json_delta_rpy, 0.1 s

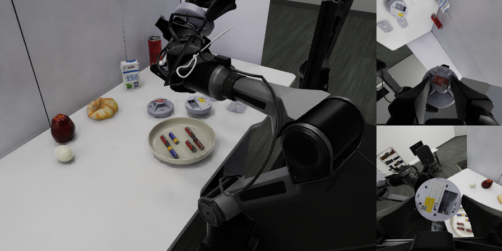R 224 59 408, 13 91 -39, 88 -29 -37, 99. L 222 95 386, 52 -85 -8, 71 37 59, 42. Camera -159 683 651, 43 -67 -60, -84 -54 -1

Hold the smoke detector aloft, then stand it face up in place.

{"right": {"position": {"x": -1.9, "y": -10.1, "z": 3.2}, "rotation": {"roll": -0.1, "pitch": -0.2, "yaw": 0.1}, "grip": 1.00}, "left": {"position": {"x": -0.7, "y": 1.2, "z": 0.1}, "grip": 0.20}}
